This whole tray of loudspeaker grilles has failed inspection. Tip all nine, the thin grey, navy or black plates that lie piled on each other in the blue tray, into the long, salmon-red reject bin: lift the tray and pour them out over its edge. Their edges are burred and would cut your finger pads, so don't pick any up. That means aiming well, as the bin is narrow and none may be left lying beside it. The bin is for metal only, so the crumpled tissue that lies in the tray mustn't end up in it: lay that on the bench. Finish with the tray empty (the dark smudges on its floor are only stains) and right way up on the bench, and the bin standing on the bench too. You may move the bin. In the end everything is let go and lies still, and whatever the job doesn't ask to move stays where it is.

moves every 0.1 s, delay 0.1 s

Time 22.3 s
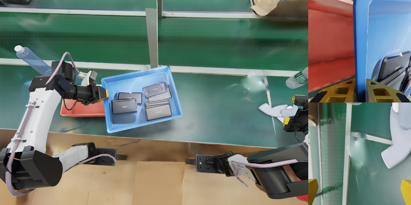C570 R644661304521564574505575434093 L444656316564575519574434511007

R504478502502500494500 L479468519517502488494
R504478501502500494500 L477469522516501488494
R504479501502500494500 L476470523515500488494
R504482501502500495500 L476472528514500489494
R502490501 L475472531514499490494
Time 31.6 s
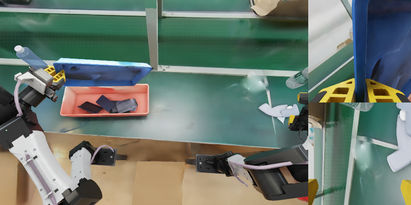C570 R645655304525561575509575435093 L421608323551512585574545450007

L501498500
L502498500
L501498499
L501498499
L501498499
L501498500
L501498500
L501498499
L501498499
L501498499
L500496500500500500494
L500494500499499499494
L501492503497496498494
L501489505496494497494
L504491509493491495494
L507493511491488494494
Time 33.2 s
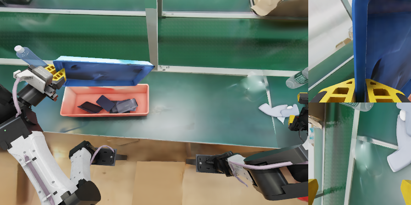C570 R645655304525561575509575435093 L423606323550513585576541449007

L512499514489486492494
L514504516488483490494
L517507516487482489494
L517508514487482488494
L518510514486482488494
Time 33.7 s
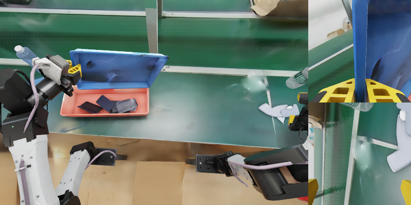C570 R645655304525561575509575435093 L435608328548522585581524447007

L519512513486482487494
L508508511489484490494
L508508511490484490494
L514508510490486490494
L517506509491489491494
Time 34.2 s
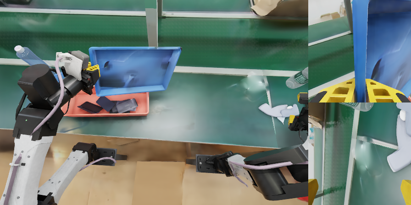C570 R645655304525561575509575435093 L448615330545533583587504451007

L519506508491490490494
L521505508490490490494
L521502507492491490494
L522502507491491490494
L525502506491492489494
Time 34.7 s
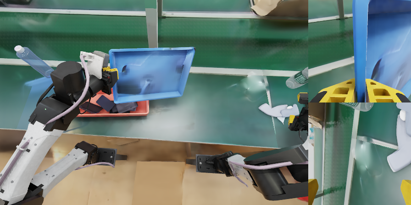C570 R645655304525561575509575435093 L462623330546544577588487455007

L525501506492493490494
L527502505491493490494
L528502505491493489494
L529502505491493489494
L530504505490494489494
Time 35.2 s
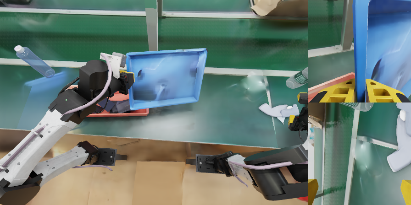C570 R645655304525561575509575435093 L476631330549554568587471460007

L532503506490494489494
L534503506491495489494
L536504505491496489494
L536505504490496490494
L536505503490497490494
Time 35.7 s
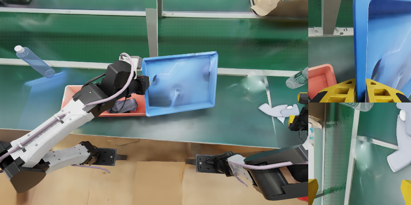C570 R645655304525561575509575435093 L491640329553562558585456470007

L538505502490498489494
L539506501490499489494
L538506501490499490494
L538508500489500491494
L539508501489500491494
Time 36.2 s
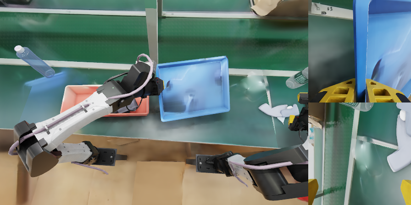C570 R645655304525561575509575435093 L505649327557568546581445480007

L538507501490500491494
L539508500490501491494
L539510499490501491494
L538510500490501492494
L537512499489502492494
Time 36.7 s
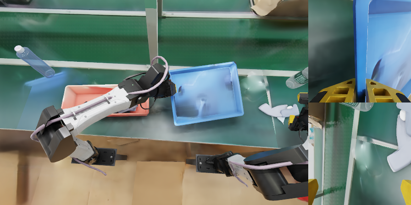C570 R645655304525561575509575435093 L519659325562572532577438490007

L538513500490502492494
L538512500490502493494
L538515499491502493494
L538516500491503493494
L535516501492503494494
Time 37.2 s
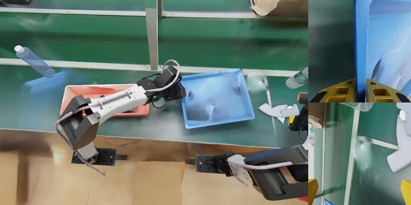C570 R645655304525561575509575435093 L533671324566573518574433501007

L533519503493503495494
L532521503495503495494
L526514503498503495494
L519517502499502497494
L516520503500502497494
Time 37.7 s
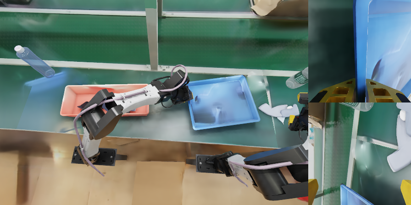C570 R645655304525561575509575435093 L542683324568573509573432507007

L512523504501502498494
L507526502
L503521500501501500494
L500518498501501501494
L497517495
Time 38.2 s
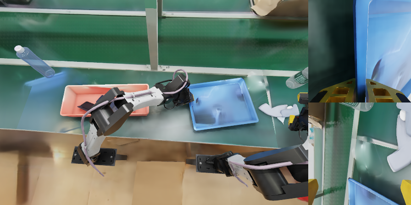C570 R645655304525561575509575435093 L545692325569572509572431508007

L495518494499501503494
L494518494499501503494
L495516494500501503494
L495513495500501502516
L496509496501502502516
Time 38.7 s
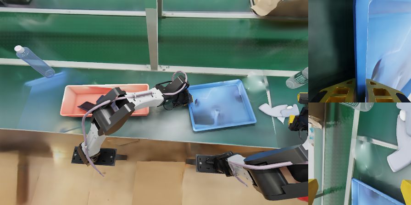C570 R645655304525561575509575435093 L544695324568573508572431509009

L496508496501502502512
L495509497501501503500
L493507497501501503500
L491506496501501503500
L486501496501501503500
L481496495501501503500
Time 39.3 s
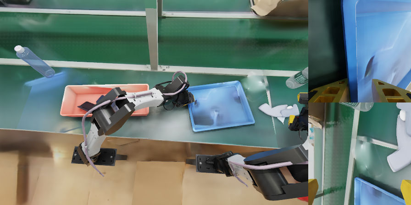C570 R645655304525561575509575435093 L544695324569572507572431509022

L476484495502501503506
L473472496503501502506
L471459499505501501516
L469455501505500501513
L472458501505501501518
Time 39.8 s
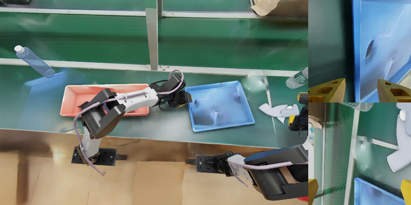C570 R645655304525561575509575435093 L538686320568573504573432510037

L475463501505501501513
L480475501504501502511
L483482501504501502505
L488489503504501502500
L491492504505501502500
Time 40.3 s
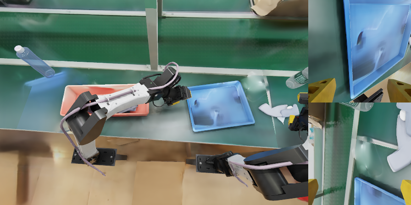C570 R645655304525561575509575435093 L532675320568573504572432510056

L492493505505500501500
L493493506505500501500
L493493506505500501500
L493493506505500501500
L494494505505500501500
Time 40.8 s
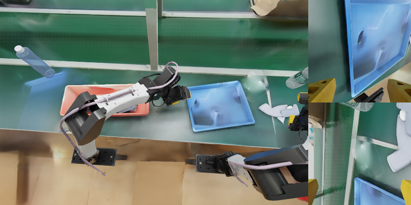C570 R645655304525561575509575435093 L531674320568573504573432509056

L495497504504500501500
L496501502
L497504501
L497505500
L498505499
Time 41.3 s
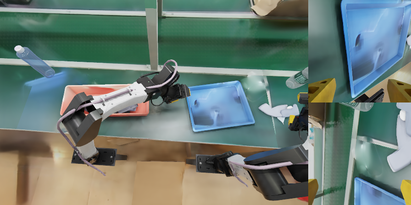C570 R645655304525561575509575435093 L531672321568573507572431506056

L498504499
L498504498
L499503499
L499502499
hold
